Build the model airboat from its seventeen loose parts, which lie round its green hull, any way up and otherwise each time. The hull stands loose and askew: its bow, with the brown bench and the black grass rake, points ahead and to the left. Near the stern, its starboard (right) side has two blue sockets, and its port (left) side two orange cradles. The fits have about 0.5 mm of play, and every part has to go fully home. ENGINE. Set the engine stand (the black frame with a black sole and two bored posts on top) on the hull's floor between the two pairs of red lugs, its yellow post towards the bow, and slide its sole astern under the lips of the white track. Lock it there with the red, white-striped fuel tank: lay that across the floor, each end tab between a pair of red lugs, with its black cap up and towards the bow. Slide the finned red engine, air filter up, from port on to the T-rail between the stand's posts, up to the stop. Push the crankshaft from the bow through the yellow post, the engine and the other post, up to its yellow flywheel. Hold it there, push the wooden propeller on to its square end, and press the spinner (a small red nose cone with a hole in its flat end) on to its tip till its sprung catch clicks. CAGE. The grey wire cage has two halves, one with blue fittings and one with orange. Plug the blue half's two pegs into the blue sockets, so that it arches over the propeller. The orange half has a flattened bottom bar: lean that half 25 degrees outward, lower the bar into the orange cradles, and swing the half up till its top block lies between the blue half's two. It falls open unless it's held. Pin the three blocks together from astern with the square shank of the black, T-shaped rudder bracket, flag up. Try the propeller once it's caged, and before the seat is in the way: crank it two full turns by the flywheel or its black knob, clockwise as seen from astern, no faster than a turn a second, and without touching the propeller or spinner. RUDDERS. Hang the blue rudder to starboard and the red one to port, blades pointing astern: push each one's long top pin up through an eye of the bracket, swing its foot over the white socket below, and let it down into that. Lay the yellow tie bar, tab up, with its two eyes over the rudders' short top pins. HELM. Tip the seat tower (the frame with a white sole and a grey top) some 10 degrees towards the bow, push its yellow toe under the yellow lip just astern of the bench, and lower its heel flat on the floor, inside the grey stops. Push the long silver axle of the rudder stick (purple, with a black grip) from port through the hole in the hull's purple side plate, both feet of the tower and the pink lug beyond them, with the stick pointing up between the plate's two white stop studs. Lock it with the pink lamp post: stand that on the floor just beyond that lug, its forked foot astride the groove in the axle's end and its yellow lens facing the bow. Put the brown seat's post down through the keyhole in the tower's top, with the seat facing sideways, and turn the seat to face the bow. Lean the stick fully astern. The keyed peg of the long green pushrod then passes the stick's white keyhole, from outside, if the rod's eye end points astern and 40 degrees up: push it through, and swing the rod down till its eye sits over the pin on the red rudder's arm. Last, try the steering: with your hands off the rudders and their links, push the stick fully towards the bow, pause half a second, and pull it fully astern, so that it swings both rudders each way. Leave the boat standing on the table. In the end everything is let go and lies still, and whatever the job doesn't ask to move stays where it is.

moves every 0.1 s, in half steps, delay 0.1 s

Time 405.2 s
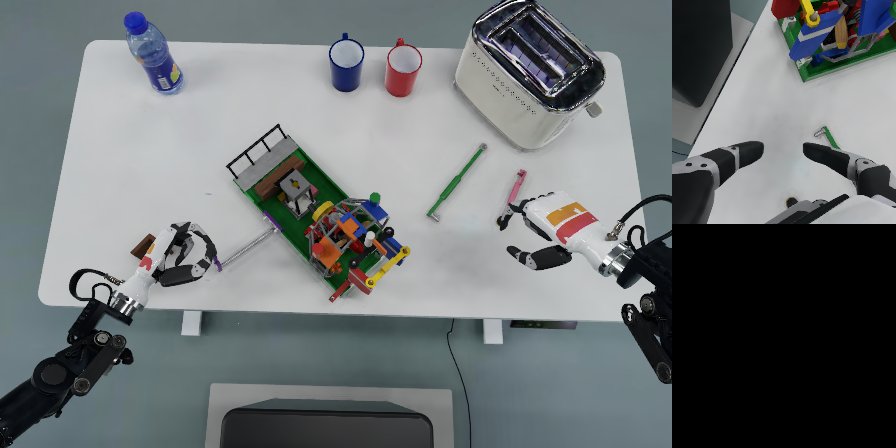C574 R572700301447585499466480592027e614632218 L450721303598515511488504599012e383675223

hold
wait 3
L496504498502500498491
L494506494504500496491
L496506496
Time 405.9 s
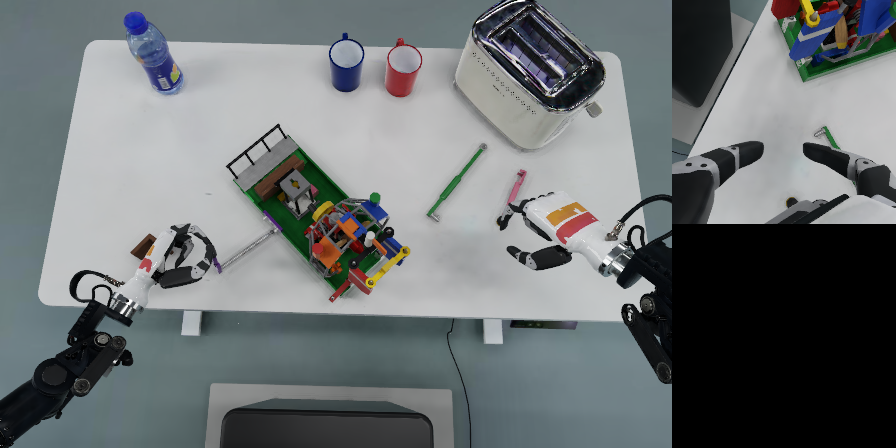C574 R572700301447585499466480592027e614632218 L449721303598514511488503599012e383676222

L496504496502500496491
L494504494504500494491e503524480
L494504496e503524478
L495516488500498496491
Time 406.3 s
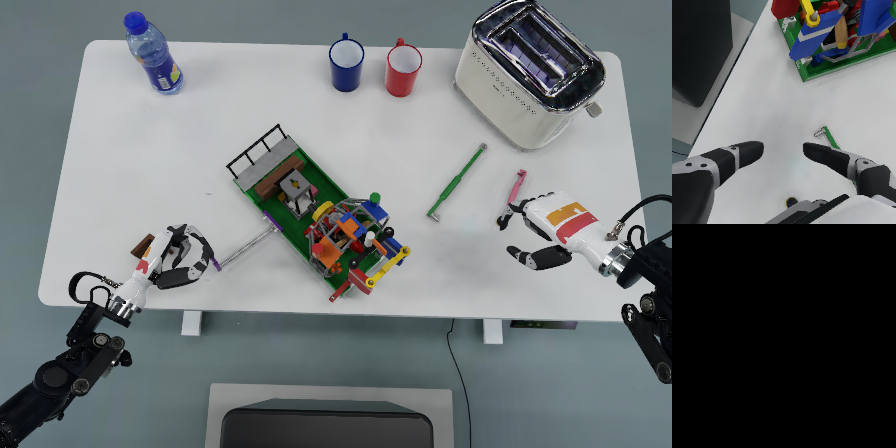C574 R572700301447585499466480592027e614632218 L448721303599511511489501599012e384678221

L494512490502500496491
L496504494
L496504496504500496491e505522482
L494504494506500494491e509528478
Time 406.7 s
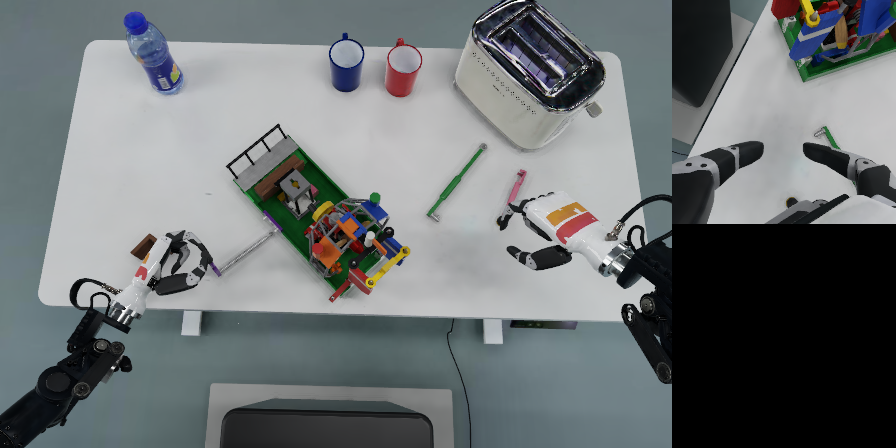C574 R572700301447585499466480592027e614632218 L447722302599508511489498599012e385682218

L496514490
L500510494
L498502500
L500504500e507520484
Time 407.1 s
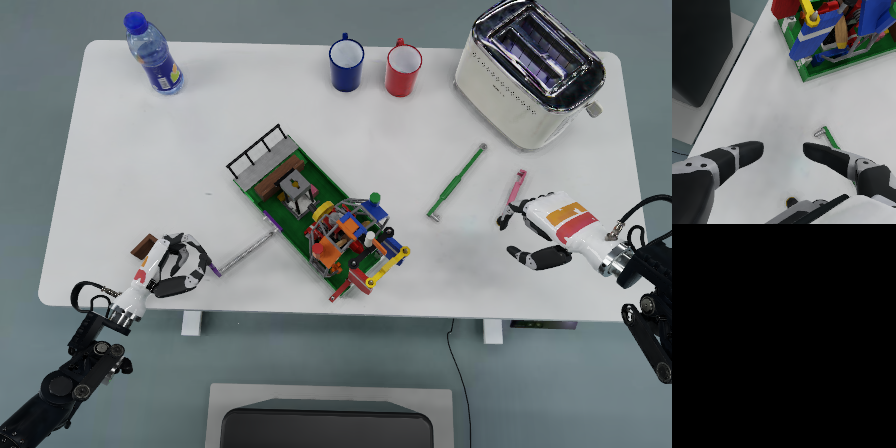C574 R572700301447585499466480592028e614632218 L446724300599506512488499599012e386685216

L500504500e509522480
L502514494
L502510496
hold
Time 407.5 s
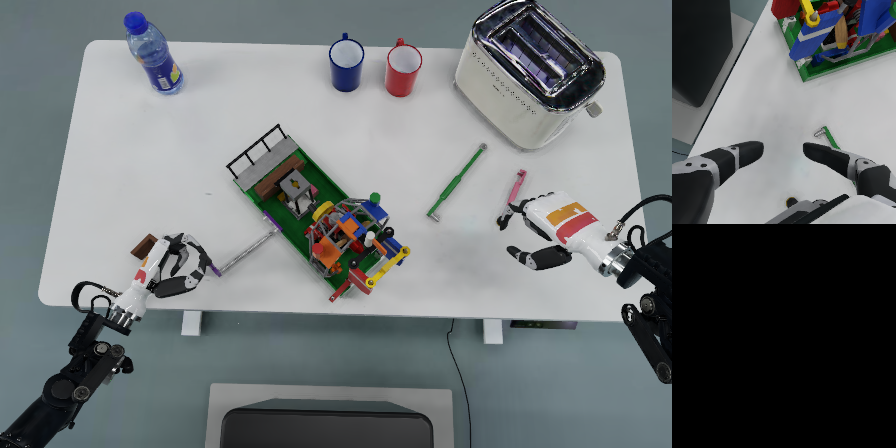C574 R572700301447585499466480592028e614632218 L446724300599506512488498599012e387687214

L500500500
hold
hold
hold
